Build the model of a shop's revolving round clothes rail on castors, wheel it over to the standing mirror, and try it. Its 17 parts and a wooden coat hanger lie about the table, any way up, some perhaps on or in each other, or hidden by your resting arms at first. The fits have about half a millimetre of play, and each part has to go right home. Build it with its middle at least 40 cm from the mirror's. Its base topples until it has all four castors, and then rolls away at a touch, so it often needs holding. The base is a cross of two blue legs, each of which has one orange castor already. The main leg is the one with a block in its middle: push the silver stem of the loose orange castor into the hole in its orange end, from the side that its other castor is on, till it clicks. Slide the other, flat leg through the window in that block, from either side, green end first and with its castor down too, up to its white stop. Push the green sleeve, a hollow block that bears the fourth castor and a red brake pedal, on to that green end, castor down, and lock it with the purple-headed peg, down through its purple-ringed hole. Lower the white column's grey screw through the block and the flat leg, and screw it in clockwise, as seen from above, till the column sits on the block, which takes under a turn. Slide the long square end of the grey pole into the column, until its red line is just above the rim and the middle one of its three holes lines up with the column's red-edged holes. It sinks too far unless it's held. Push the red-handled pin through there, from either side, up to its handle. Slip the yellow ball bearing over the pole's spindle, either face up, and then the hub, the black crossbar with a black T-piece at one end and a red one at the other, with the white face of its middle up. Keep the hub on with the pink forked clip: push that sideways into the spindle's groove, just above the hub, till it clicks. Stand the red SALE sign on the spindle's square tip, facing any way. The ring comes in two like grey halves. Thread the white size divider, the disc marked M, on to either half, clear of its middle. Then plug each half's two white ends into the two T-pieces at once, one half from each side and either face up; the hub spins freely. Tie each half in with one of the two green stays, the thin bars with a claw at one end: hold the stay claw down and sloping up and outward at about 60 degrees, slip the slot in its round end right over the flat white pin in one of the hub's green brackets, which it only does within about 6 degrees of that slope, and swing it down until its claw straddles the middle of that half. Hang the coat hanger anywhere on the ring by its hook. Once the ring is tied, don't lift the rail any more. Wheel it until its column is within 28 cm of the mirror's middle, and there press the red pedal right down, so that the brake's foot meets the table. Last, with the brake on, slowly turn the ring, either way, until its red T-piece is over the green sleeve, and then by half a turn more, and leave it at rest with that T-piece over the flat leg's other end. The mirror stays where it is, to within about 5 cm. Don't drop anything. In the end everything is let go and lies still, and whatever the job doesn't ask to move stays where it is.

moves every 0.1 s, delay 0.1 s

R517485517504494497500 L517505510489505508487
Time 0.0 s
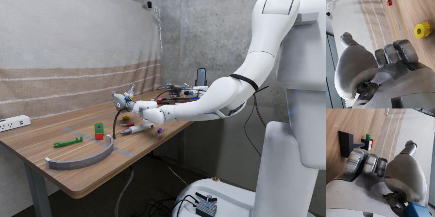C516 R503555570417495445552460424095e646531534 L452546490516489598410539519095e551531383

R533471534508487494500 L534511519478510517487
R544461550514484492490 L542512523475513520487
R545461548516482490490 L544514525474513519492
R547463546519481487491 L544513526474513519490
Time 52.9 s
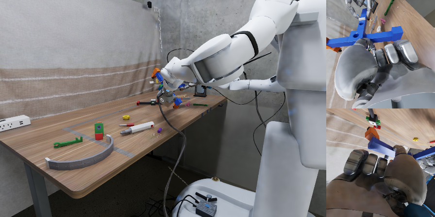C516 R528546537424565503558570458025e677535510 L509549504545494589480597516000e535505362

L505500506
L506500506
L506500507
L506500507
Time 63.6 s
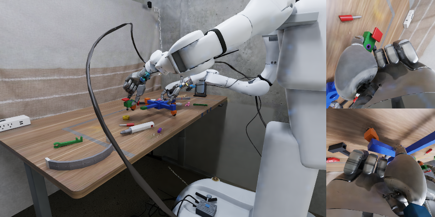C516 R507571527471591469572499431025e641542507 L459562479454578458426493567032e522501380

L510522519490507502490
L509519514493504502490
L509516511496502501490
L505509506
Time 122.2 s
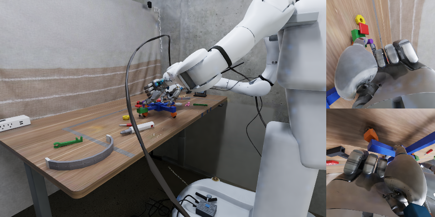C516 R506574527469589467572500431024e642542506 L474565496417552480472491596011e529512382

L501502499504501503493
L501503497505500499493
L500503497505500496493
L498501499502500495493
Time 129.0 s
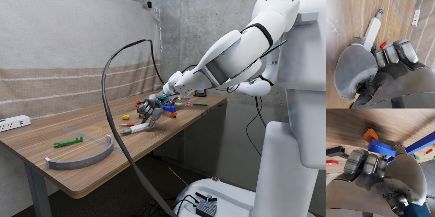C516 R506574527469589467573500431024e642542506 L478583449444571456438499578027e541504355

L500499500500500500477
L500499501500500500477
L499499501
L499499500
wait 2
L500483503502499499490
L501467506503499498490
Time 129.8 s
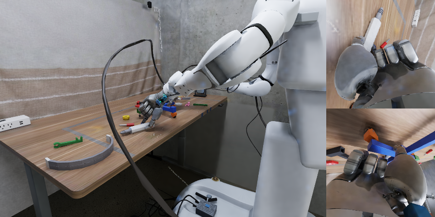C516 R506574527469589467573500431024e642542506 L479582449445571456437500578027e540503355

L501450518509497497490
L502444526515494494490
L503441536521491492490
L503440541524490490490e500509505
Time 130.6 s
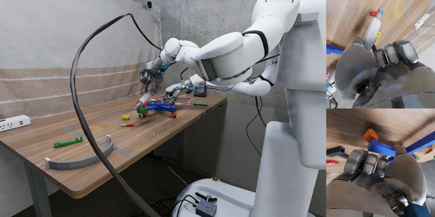C516 R506574527469589467573500431024e642542506 L485545475477597493418485555027e540507359

L511468548528488485490
L511474547528489486490
L511482545527489486490
L513491542525489485490
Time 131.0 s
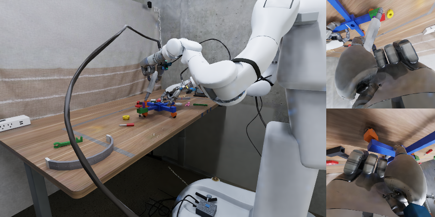C516 R506574527469589467573500431024e642542506 L489532494495595531407484533027e545522372

L514500540524490486490
L514505539523491486490
L512514532518493488490
L509517527515494490490
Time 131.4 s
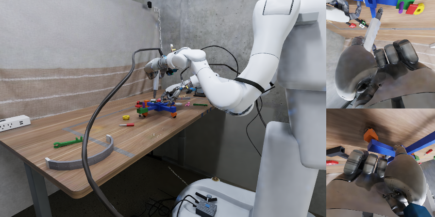C516 R506574527469589467573500431024e642542506 L493531510505579561401494516027e558535386

L507520517510496493490
L505521509505497496490
L502513503
L502505502
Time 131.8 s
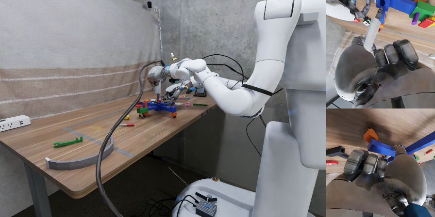C516 R506574527469589467573500431024e642542506 L495537516507571570400500509027e568540391

L501500502
hold
hold
L501498501
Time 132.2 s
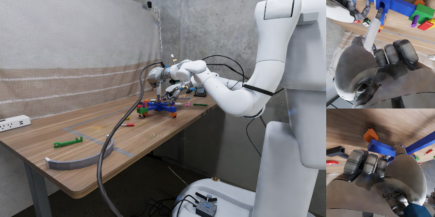C516 R506574527469589467573500431024e642542506 L495538516507571571400500509027e569540392

L501498501
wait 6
L501503501
L501506501499500499490
L501506500
L500503499
hold
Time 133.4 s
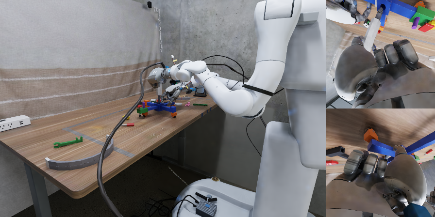C516 R506574527469589467573500431024e642542506 L496539516508571570400501510027e569540392

hold
hold
hold
hold
hold
L498500499
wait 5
L500504500
L500506500
L500507500
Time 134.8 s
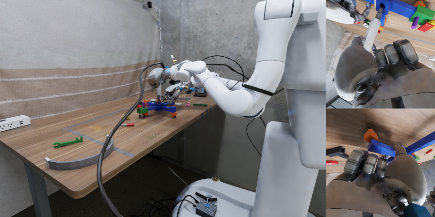C516 R506574527469589467573500431024e642542506 L495540516508571570400501510027e569540392

L500508500
L501509499
L501508499
L501508499
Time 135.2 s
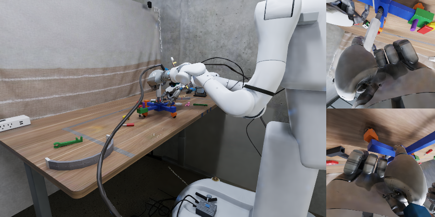C516 R506574527469589467573500431024e642542506 L495542516507571570400501510027e570540391

L500508500
L500510500
L500500500500500500490
L500500500
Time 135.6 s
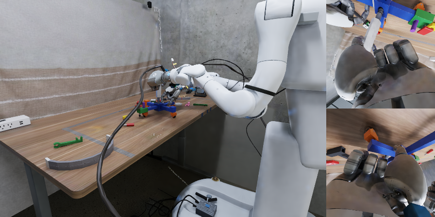C516 R506574527468589468572501431024e642542506 L495543517507570571401500510027e570541391

hold
hold
hold
L502500502498500502490
L504502503496500503490
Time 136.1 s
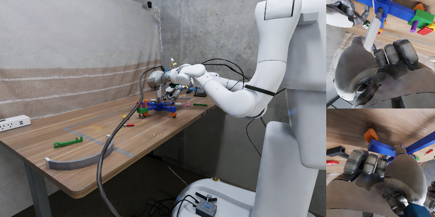C516 R506574527468589468572501431024e642542506 L496543517507571570400500510027e571541391

L504502500500500503490
L504503496505500503490
L500505493506500499490
L496506493504500495490
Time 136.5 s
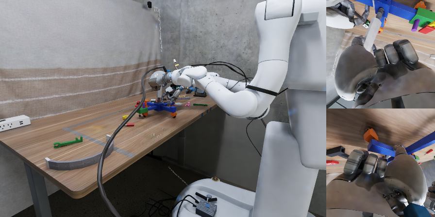C516 R506574527468589468572500431024e642542506 L497543517505569572401496510027e572541390

L493504497500500494490
L493504501498500494490
L495502502499500497490
L498502503497500500490
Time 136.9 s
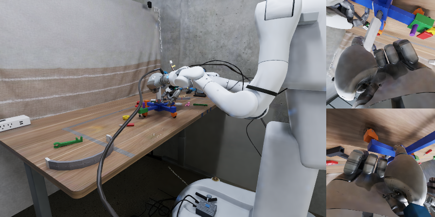C516 R506574526469589467573500431024e642542506 L495545516510569572401504510027e571541390

L501504505494500501490
L501503504496500501490
L502503500500500502490
L503503496503499503490
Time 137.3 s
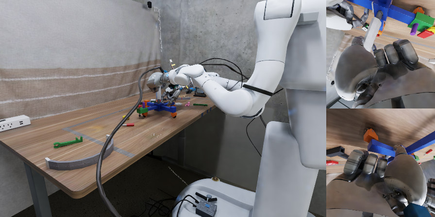C516 R506574526469589467572500431024e642542506 L495546518509572569401503511027e569540392

L502503496502499502490
L500504497
L500504498
L499505498
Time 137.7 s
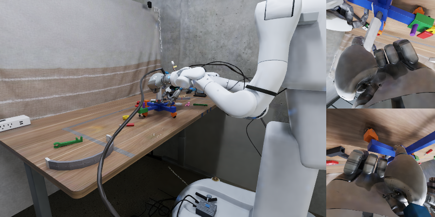C516 R506574527469589467572500431024e642542506 L496546517507570571401500510027e571541391

L500500500
L500500500
hold
hold
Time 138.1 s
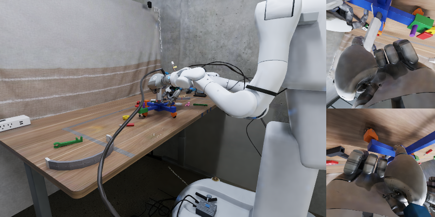C516 R506574526469589467573500431024e642542506 L496547517507571570400500510027e571541391

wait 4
L500503500
L500506500
L500508500
L500500500
